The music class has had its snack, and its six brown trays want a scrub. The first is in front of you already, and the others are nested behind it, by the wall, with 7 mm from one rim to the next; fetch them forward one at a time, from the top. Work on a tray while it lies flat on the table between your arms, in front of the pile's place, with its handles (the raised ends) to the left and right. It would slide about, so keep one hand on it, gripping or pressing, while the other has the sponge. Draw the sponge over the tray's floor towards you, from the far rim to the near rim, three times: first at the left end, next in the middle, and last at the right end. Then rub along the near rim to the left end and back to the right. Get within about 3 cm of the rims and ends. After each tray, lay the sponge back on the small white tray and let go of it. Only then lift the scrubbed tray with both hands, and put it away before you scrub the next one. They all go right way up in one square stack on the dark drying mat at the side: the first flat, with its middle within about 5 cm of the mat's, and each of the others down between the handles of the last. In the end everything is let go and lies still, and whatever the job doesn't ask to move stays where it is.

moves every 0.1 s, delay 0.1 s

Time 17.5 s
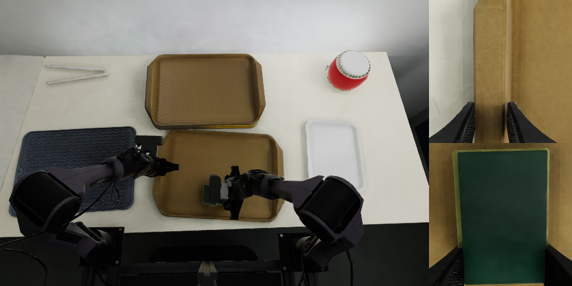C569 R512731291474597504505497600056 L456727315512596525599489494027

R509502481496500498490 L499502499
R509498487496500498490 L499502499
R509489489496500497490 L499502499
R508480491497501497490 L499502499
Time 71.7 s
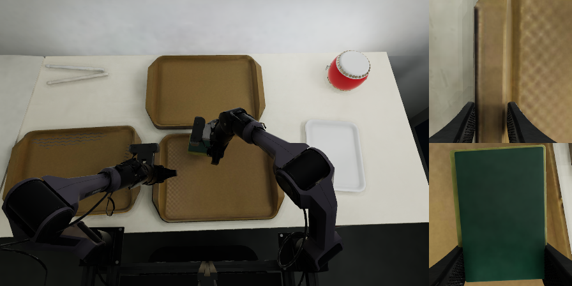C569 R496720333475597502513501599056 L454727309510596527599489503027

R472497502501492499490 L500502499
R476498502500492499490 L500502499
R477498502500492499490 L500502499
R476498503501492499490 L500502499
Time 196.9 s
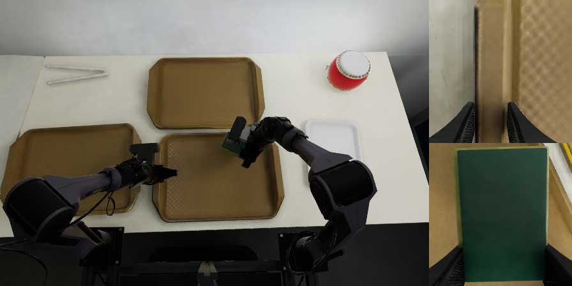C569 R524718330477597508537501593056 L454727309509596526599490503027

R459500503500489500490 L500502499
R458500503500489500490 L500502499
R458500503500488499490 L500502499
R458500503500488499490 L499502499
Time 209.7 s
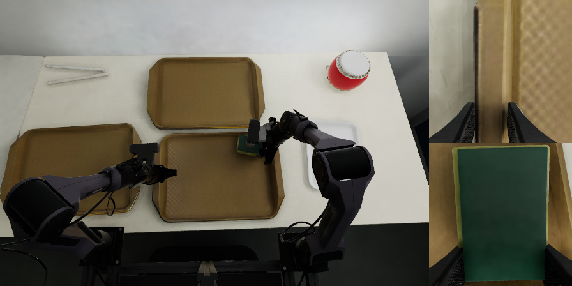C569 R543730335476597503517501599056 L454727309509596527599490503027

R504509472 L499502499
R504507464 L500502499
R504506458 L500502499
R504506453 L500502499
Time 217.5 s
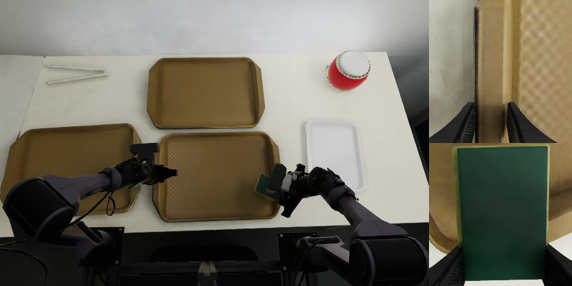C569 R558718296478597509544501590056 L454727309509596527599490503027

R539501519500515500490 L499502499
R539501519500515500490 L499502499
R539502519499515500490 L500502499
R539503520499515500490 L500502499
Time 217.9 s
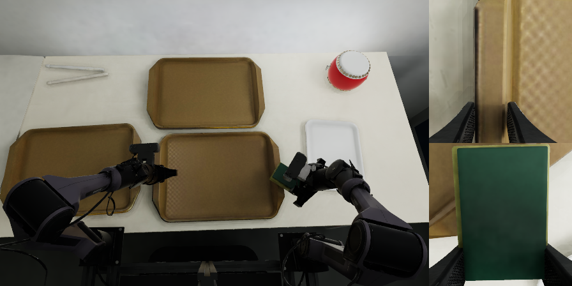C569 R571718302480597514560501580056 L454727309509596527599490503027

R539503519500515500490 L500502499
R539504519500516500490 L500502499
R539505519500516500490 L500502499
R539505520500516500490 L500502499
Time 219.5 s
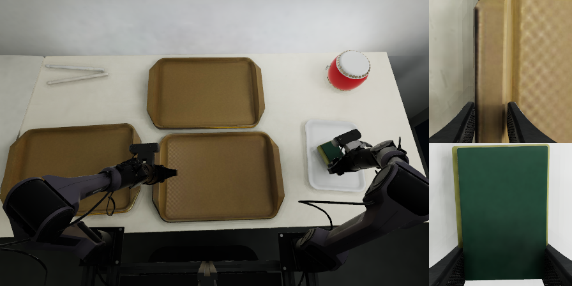C569 R609725321489597520592503539056 L454727309509596527599490503027

R507509503501503499490 L500502499
R505509502501503499490 L500502499
R504508502 L500502499
R503507502 L500502499
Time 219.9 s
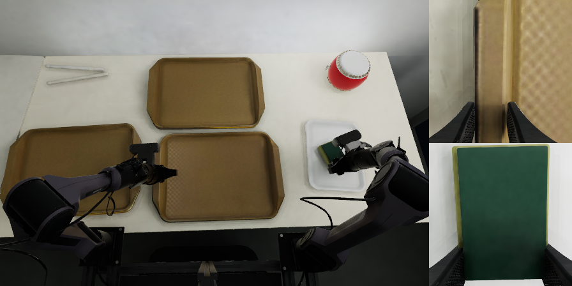C569 R610727322490597520593502537056 L454727309509596527599490503027

R502505501501501500540 L500502499
R502504500501501500540 L500502499
R502503500501501500531 L499502499
R502503500501501500511 L499502499
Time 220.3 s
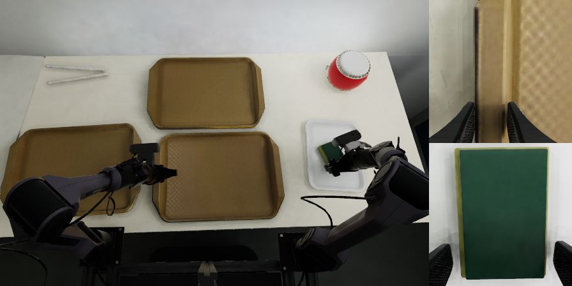C569 R610728322490597521593502538094 L454727309509596527599490503027

R502503499 L500502499
R502503499 L500502498
R501502498 L500502499
R499502498 L499502499
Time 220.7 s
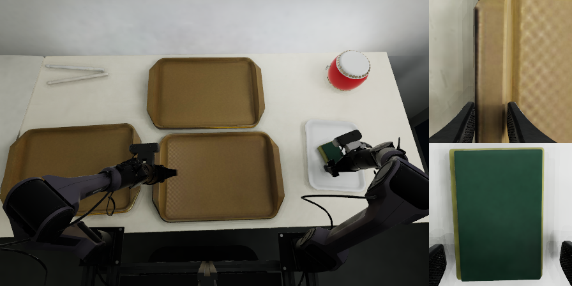C569 R611728322490597522593501537094 L454727309509596527599490503027

R499501498 L499502499
L500502499
L500502499
L500502499
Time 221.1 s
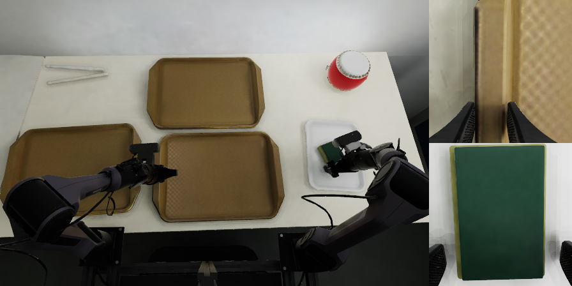C569 R611728322490597522593502537094 L454727309509596527599490503027

L500502499
L500502499
L500502499
L499502499
L500502499
L500502499
L500502499
L499502499
R499486500499502501500 L499502499
R499472500499503503500 L500502499
R488468499499505506500 L500502499
R478470498499506508500 L500502499
R468481496498507509500 L500502499
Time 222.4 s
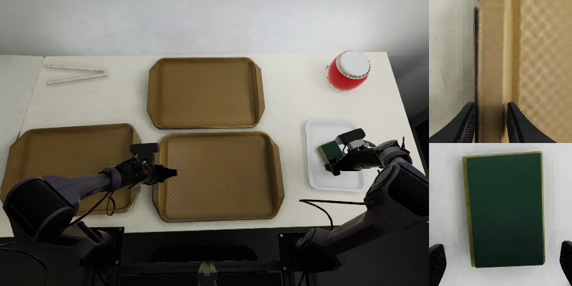C569 R608721321486597522595507531094 L454727309509596527599490503027

R461489494498507509500 L500502499
R456495493498507509500 L500502499
R455496493499506509500 L500502499
R456496494499507509500 L499502499
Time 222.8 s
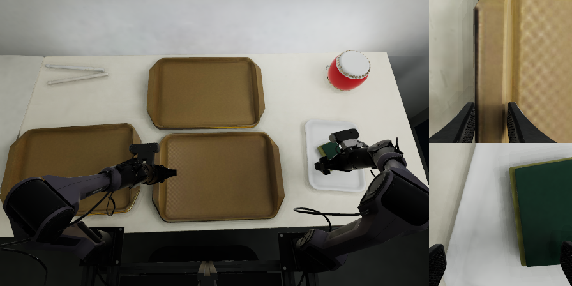C569 R596719319478595520596517524094 L454727309509596527599490503027

R457496496499507509500 L499502499
R458496496499507508500 L500502499
R458496496499507508500 L500502499
R458496496500508508500 L500502499
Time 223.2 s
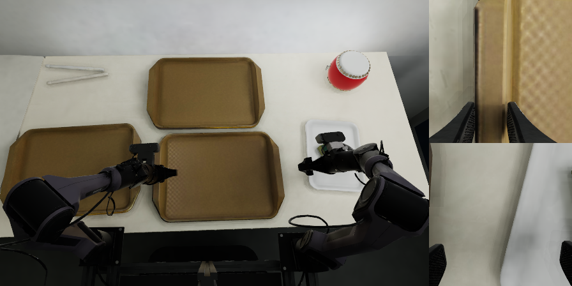C569 R581719317470593520595527517094 L454727309509596527599490503027

R459496496500508508500 L499502499
R459496497500507508481 L500502499
R459496497499507508481 L500502499
R461502497500507507477 L500502499
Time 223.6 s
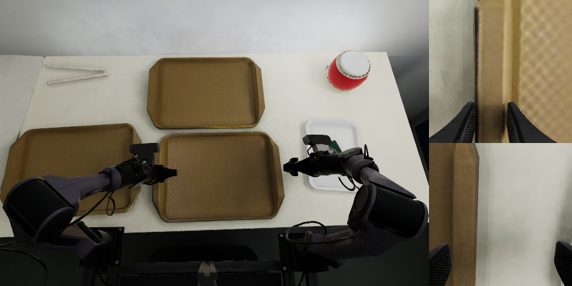C569 R568719315463590521593536509076 L454727309509596527599490503027

R464508497500507507486 L500502499
R477520500501505504494 L500502499
R489528502 L500502499
R497524502 L499502499
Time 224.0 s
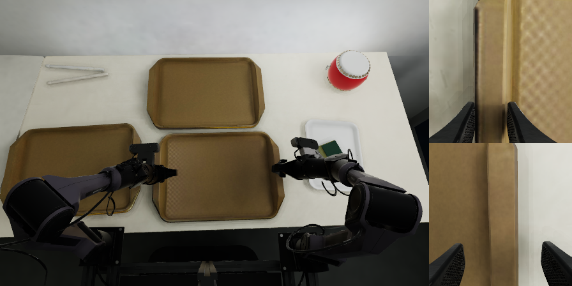C569 R559724315459588524591542502063 L454727309509596527599490503027

R499513502 L499502499
R498504501 L500502499
R498501500 L500502499
R498501499 L500502498
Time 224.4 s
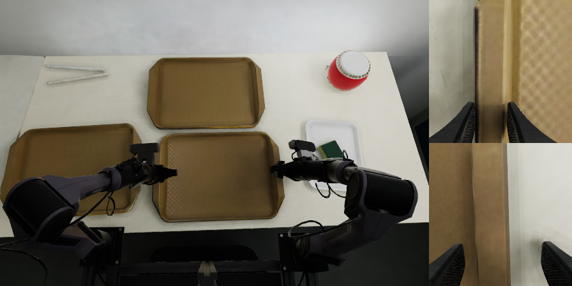C569 R559727315460588525591541502063 L454727309509596527599490503027

R498501499 L500502499
R498501499 L499502499
R498500499 L499502499
L500502499
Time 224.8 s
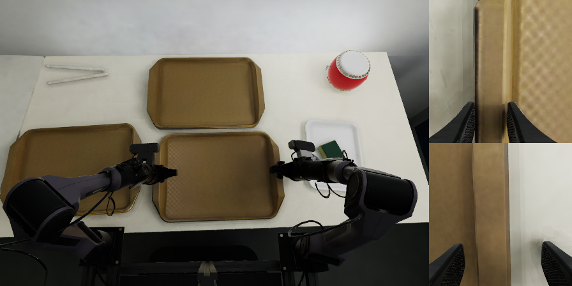C569 R559728315460588525591541503063 L454727309509596527599490503027

R499500500499499500460 L500502499
R499500500499500500460 L500502499
R499500500500500500460 L500502499
R503501502501500499471 L499502498
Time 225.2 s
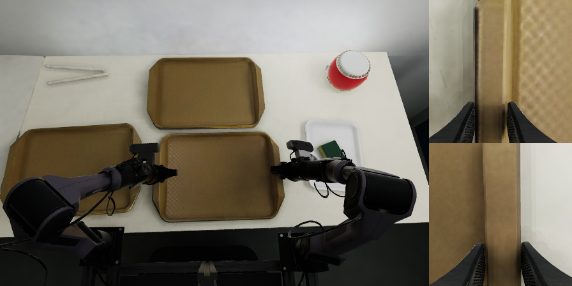C569 R557727315457587523590543503025 L455727310509596527599489503027

R505501502501500498476 L499502499
R505501501501500498476 L499502499
R504501501501500498476 L499502498
R504496502 L499497498
R504491501 L499492498
R504474501 L499475498
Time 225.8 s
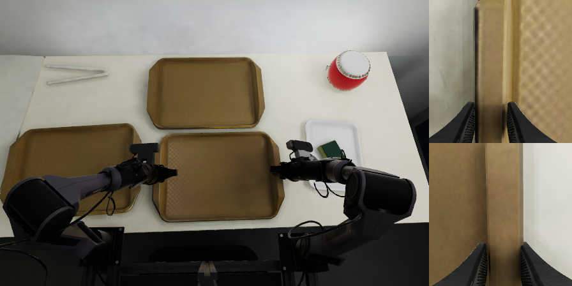C569 R557727314458588523590543503025 L455727309510596526599489503027

R503458502 L499458499
R502465503 L498463500
R501479503 L497477499
R501491502 L497489499
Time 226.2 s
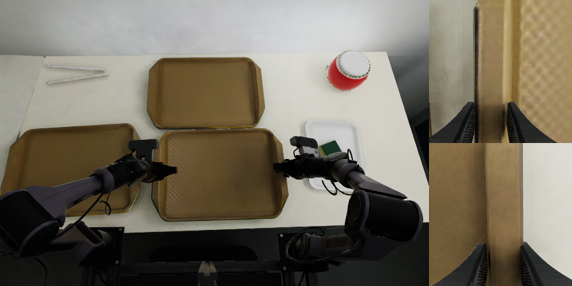C569 R558718314458588523591542502025 L455719309510596526599489503027

R501493503 L497491500
R501493504 L497491500
R501493504 L497491500
R501495504 L497494500
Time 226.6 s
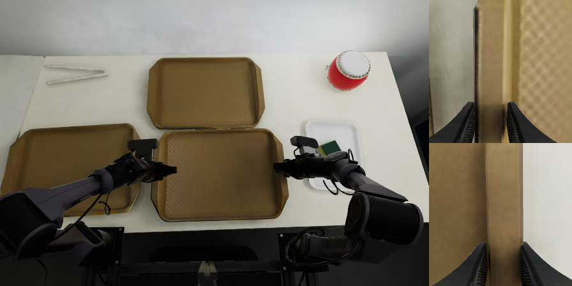C569 R557717314458588523590543502025 L455718309510596526599489503027

R502497504 L498497500
R502498503 L498499500
R502499503 L499499499
R502500502 L499500499
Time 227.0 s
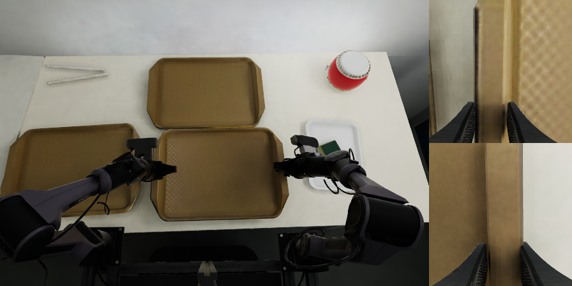C569 R557716314458588523590543503025 L455717309510596526599489503027

R502500502
R502500502
R502500502
R502500502
R501500502
R501500502
R501500501
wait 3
R491491500 L488491499
R480481500 L478482499
R469483499 L466484497
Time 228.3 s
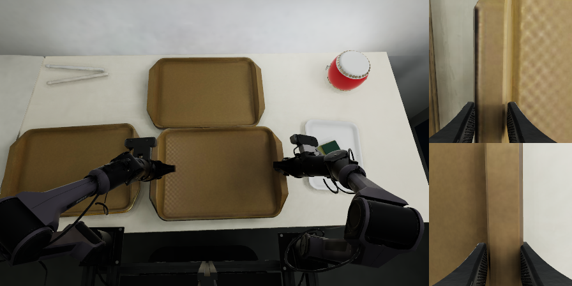C569 R554713315458587524590542504025 L452714310510596527599489503027

R463490497 L461491496
R460498495497500500490 L458498495
R459501495 L457501496
R459502495 L457502496
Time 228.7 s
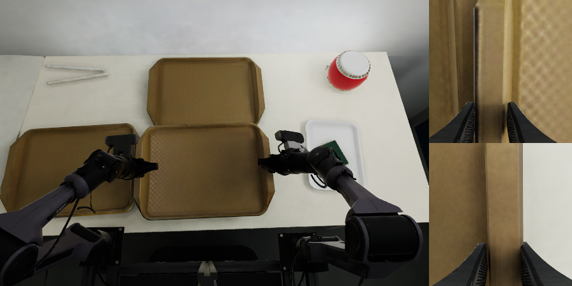C569 R541710315458587524591542505025 L439711309510596526599488505027

R459503494 L456503497
R459504493497501500490 L456503497
R459505493496501500490 L456503497500501501490
R460505492495501500490 L456503498
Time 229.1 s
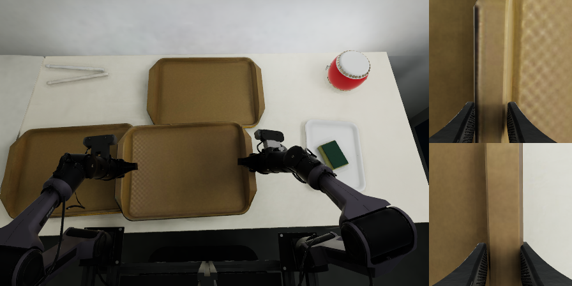C569 R527709316458587526591541507025 L425711308511596525599487506027

R459505492495502500490 L456502500
R459506492495502500490 L455502501503502502490
R460507491494503500490 L455502503503503502490
R460507491493503500490 L455501504503503502490
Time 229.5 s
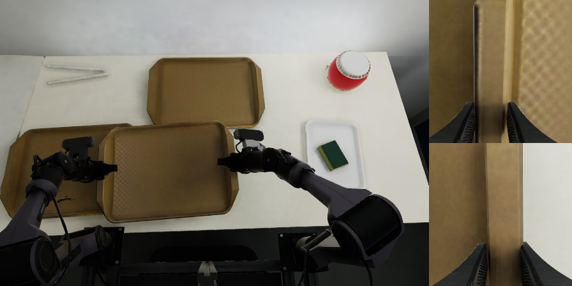C569 R512709316459587526591540510025 L411712306512596524599486509027

R459506491493504500490 L454499506503504503490
R459506490493504500490 L453499507503504503490
R459506489493504500490 L453499506503504503490
R459507489492504500490 L453500505503504503490
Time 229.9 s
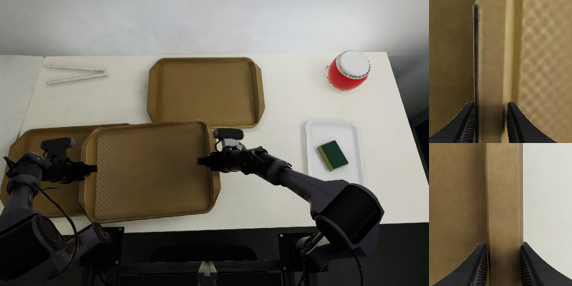C569 R498709317458587527591540511025 L396712306512596524598485509027

R460506489492504499490 L453500505503504503490
R460505488492504499490 L453500505503504503490
R460505487492504499490 L453500505502504503490
R460505487492504499490 L453500505502504503490
